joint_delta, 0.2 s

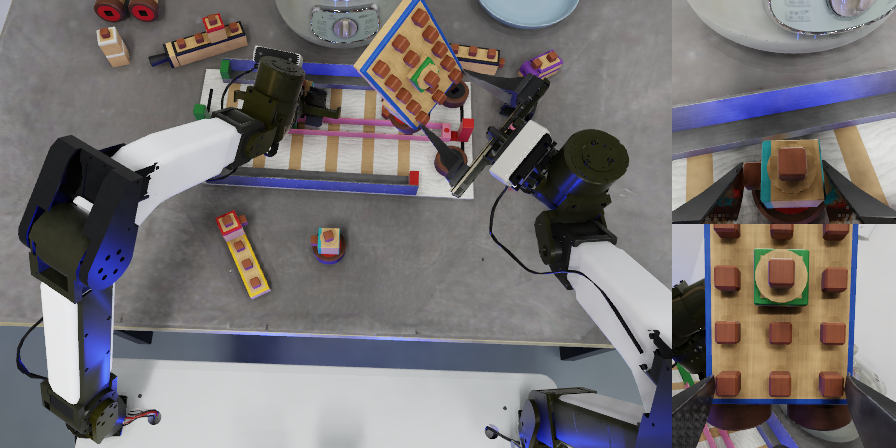R joints 5 78 35 46 -43 -21, 370 -148 237, 65 76 -1, 70 -59 39, 77. L joints -30 123 82 1 -14 -11, 512 57 43, 73 -16 -66, -21 -98 0, 43. Camera -2 -28 795, 35 2 -94, 3 -100 -1

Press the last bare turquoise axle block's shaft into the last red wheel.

R500500500500500500459 L500503502490501499515
